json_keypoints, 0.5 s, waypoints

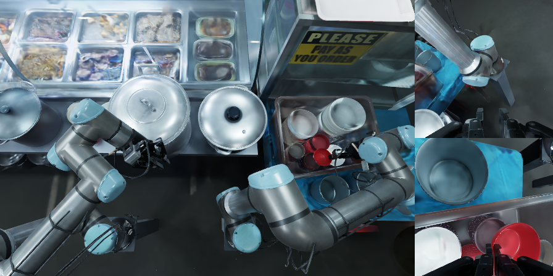R 331 -693 254, 0 31 -95, -1 95 31, 4. L 268 17 454, -31 -55 -77, -56 76 -33, 25. Camera 112 -132 1242, 30 -1 -95, -1 -100 0
{"right": {"points": [331.7, -731.2, 368.2, 331.4, -705.0, 250.5, 331.2, -681.9, 258.1]}, "left": {"points": [304.8, 83.6, 546.9, 255.1, 34.4, 446.7, 280.3, -0.2, 461.5]}}

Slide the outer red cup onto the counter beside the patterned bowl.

{"right": {"points": [331.8, -730.9, 368.1, 331.6, -702.5, 251.1, 331.5, -683.4, 257.5]}, "left": {"points": [299.8, 77.6, 549.7, 248.2, 29.6, 449.9, 273.1, -5.9, 464.7]}}
